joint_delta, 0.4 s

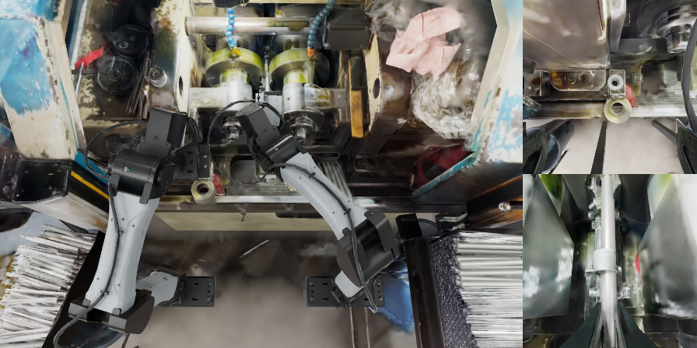R joints 36 100 83 -35 25 27, 414 -18 203, 71 -1 -70, 0 -100 1, 12. L joints -15 78 98 -85 -7 -14, 275 176 308, 44 0 -90, 0 -100 0, 98. Camera -17 -1 1064, 32 0 -95, 0 -100 0

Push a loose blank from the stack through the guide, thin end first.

R497512509501493497488 L500500500500500500501
